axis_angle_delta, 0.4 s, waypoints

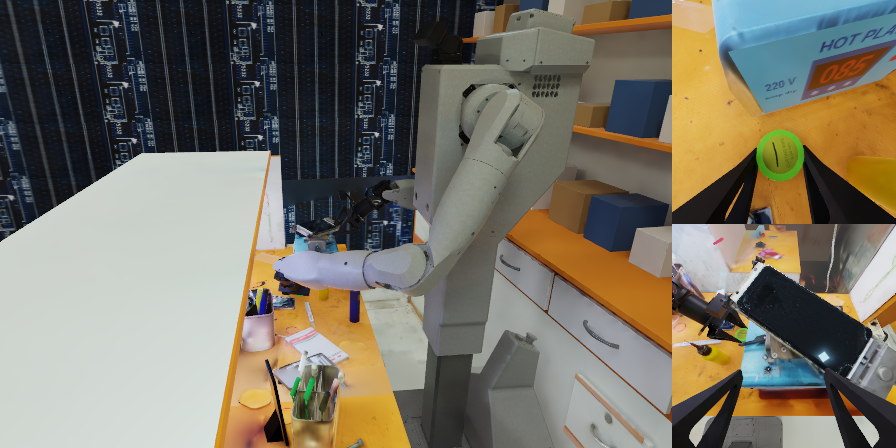R 358 -252 191, 78 -1 -62, 0 -100 0, 89. L 504 -122 15, -21 -68 -70, -96 29 0, 45. Camera 531 1234 752, -10 -93 -34, -99 11 0

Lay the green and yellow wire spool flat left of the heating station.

right position: -0.4 -3.0 0.8; rotation: -0.42 0.13 0.90 11.9
left position: 0.1 0.2 1.1; rotation: 0.92 -0.30 -0.26 0.1; gripper: 5.8
